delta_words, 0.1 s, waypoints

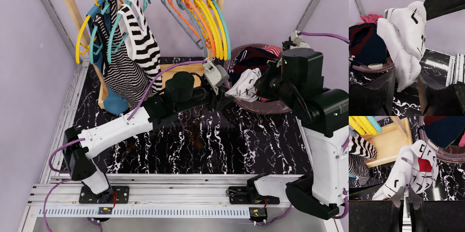R 237 516 417, -8 51 85, 95 31 -9, 9. L 169 576 423, 93 5 36, 36 -1 -93, 34. Camera 950, -1 86 51, 100 1 0

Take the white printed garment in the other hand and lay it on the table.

R right 2 down 1 near 3 tipaway 0 close 9 L left 3 up 1 away 4 ccw 2 close 34
